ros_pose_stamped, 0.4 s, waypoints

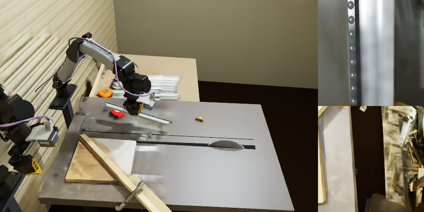R 274 -349 306, 48 0 -87, 0 -100 0, 93. L 448 137 73, 20 -2 -98, -19 -98 -2, 22. Camera 676 -855 958, -10 76 -64, 99 13 0
right_pose: {position: {x: 0.2737, y: -0.3489, z: 0.3061}, orientation: {x: 0.968, y: 0.000, z: 0.250, w: 0.000}}
right_gripper: {position: 0.0930}
left_pose: {position: {x: 0.4482, y: 0.1370, z: 0.0734}, orientation: {x: -0.990, y: 0.094, z: -0.103, w: 0.000}}
left_gripper: {position: 0.0217}

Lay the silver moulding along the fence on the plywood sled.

left_pose: {position: {x: 0.3701, y: -0.0077, z: 0.0913}, orientation: {x: -0.964, y: 0.218, z: -0.148, w: -0.034}}
left_gripper: {position: 0.0000}
